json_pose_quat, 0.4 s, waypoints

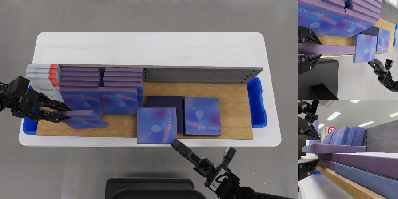R 260 -93 139, 63 78 0, 0 0 -100, 39. L 339 294 270, -8 -71 -70, -99 0 12, 18. Camera 165 3 1002, 30 1 -95, 2 -100 0
{"right": {"position": [0.260, -0.093, 0.139], "rotation": [0.665, -0.668, 0.236, -0.237], "gripper": 0.039}, "left": {"position": [0.339, 0.294, 0.270], "rotation": [0.309, 0.668, -0.636, 0.232], "gripper": 0.018}}

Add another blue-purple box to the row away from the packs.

{"right": {"position": [0.273, -0.078, 0.141], "rotation": [0.667, -0.666, 0.234, -0.238], "gripper": 0.038}, "left": {"rotation": [0.308, 0.667, -0.637, 0.233], "gripper": 0.000}}
